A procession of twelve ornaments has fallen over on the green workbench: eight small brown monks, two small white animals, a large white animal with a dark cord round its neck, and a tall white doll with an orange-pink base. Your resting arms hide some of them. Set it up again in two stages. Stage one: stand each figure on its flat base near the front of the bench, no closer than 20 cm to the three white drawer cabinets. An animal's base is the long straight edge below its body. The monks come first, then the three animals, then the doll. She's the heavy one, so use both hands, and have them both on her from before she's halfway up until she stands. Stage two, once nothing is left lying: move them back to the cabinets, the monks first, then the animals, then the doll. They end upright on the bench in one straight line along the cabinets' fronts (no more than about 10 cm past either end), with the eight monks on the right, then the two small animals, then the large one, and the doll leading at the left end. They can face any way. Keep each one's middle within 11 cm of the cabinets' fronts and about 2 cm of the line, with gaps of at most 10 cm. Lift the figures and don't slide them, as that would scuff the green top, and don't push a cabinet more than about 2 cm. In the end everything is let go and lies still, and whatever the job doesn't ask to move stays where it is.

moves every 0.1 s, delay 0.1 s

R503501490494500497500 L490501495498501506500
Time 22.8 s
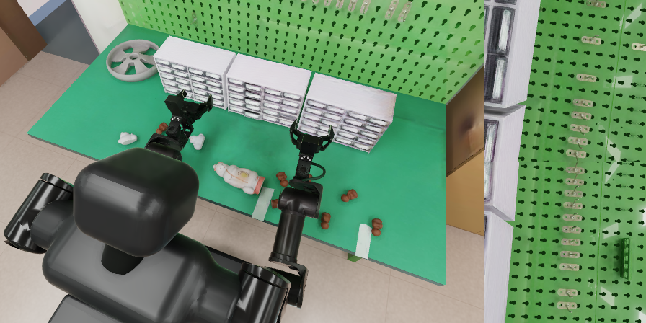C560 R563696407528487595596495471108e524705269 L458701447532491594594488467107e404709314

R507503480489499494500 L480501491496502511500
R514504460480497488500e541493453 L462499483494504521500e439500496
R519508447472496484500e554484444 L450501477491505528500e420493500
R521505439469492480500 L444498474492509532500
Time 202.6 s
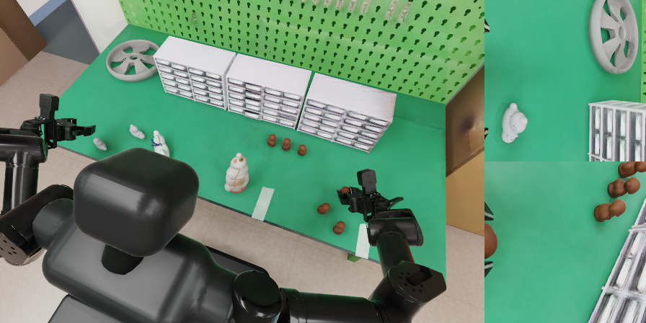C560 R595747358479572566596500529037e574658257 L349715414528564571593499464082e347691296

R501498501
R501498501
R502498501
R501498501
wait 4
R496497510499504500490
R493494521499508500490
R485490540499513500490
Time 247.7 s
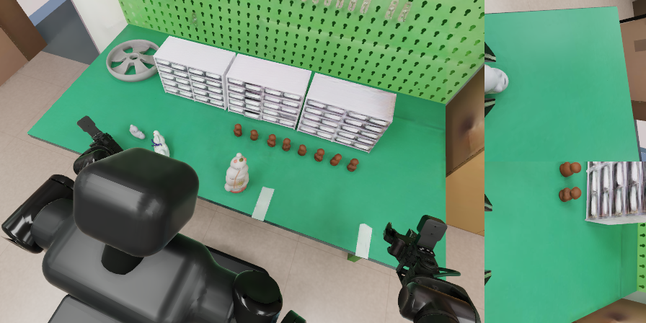C560 R619714313527565571593500464053e568625214 L340753419440562551564500577033e371705306

L500486500
L499481501
L498481500
L498488500
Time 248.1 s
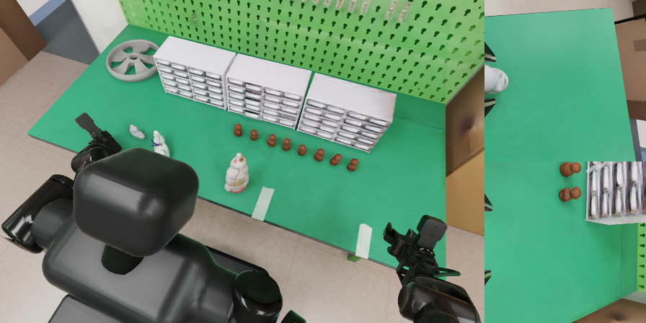C560 R619714313527565571593500464053e568625214 L341748419440562551564500576033e370705306

L498495500
hold
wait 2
L510492502499503500490
L521485504498506499490
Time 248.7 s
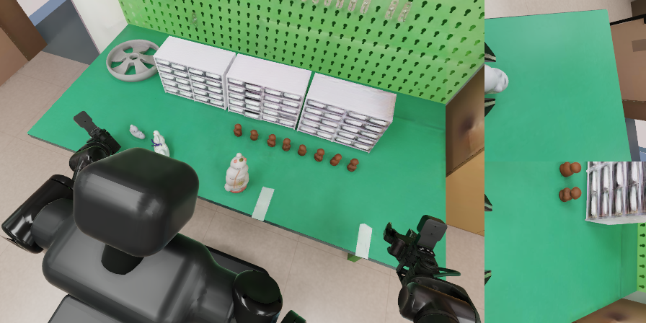C560 R619714313527565571593500464053e568625214 L342746419441562551565501576033e369705306

L540474509498511498490
L553468512497515498490
L561466515498517498490
L562469515498517498490
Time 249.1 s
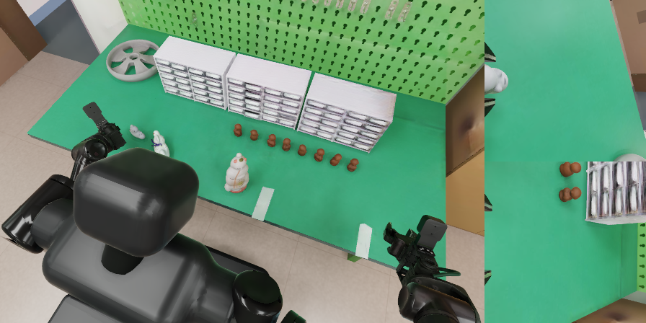C560 R619714313527565571593500464053e568625214 L361735423453567558579502562033e369704310

L564475514498518498490
L565477515499519498490
L566482515499519498490e518500523
L567484515500519499490e521499524
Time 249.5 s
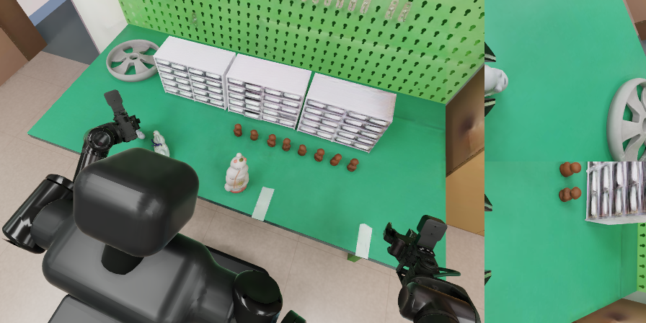C560 R619714313527565571593500464053e568625214 L387727428471570565592502539033e373703318

L570490514500519498490
L570495514500519498490
L570500513501519498490
L570503513502520499490
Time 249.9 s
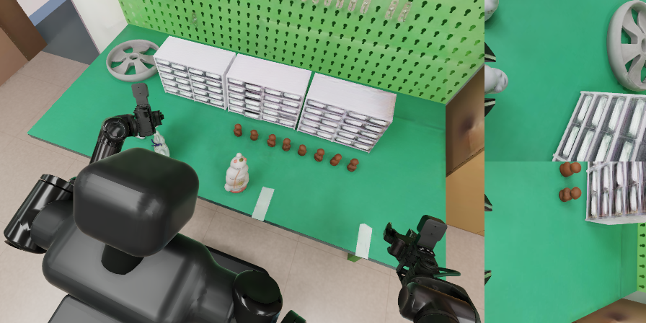C560 R619714313527565571593500464053e568625214 L415725433492570571599499512033e379701327

L569510512502520499490
L567513512502519500490
L565517511502518500490
L565519512503518500490
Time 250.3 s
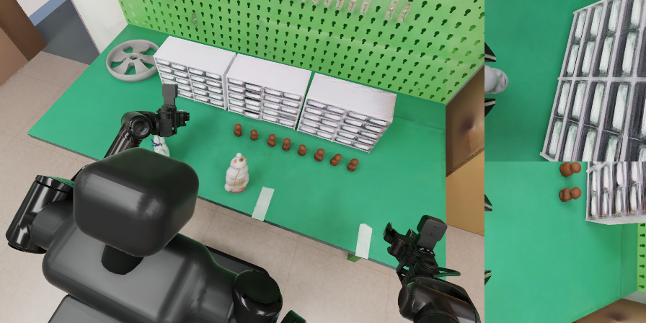C560 R619714313527565571593500464053e568625214 L443730438513568572599498484033e385698335

L564524511504517500490
L564527509504517499490
L558532507504516500490
L550535507504513500490
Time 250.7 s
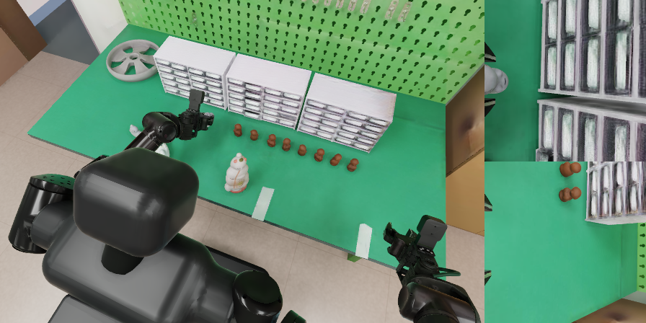C560 R619714313527565571593500464053e568625214 L467741443531563571592499461033e394695342

L532531503502508500490
L515527500500504501490
L505516501
L503508499
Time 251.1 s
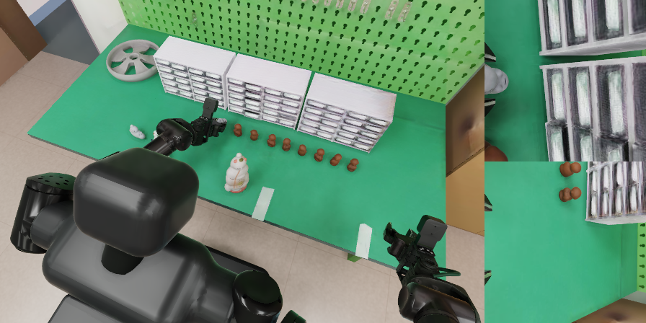C560 R619714313527565571593500464053e568625214 L475752444536562570589500454033e401694344

L504501500
L503500500
L503499500
L503499500
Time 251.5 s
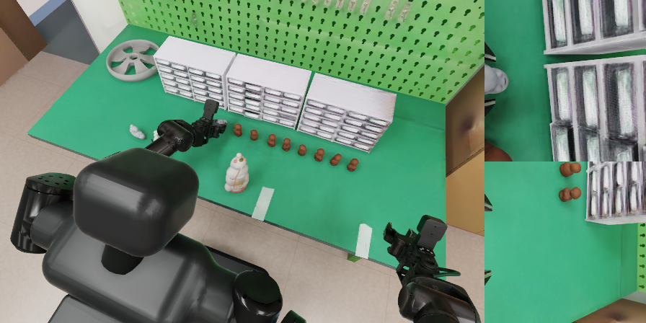C560 R619714313527565571593500464053e568625214 L475753444536562570589500454033e402694344

L503499500
L503499499
L502500499
hold
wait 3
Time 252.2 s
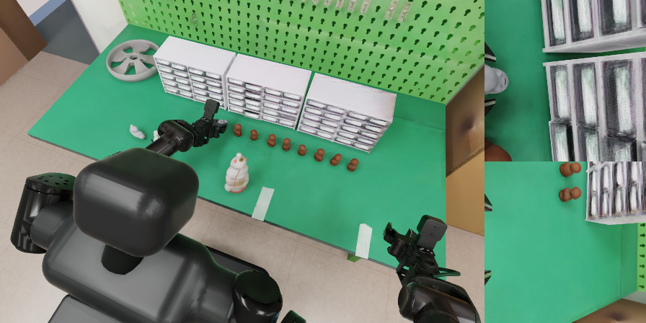C560 R619714313527565571593500464053e568625214 L476753444536562570589500454033e402694344

L500500500500500500520
L500500500500500500520
L500500500500500500516
L500500500500500500505
hold
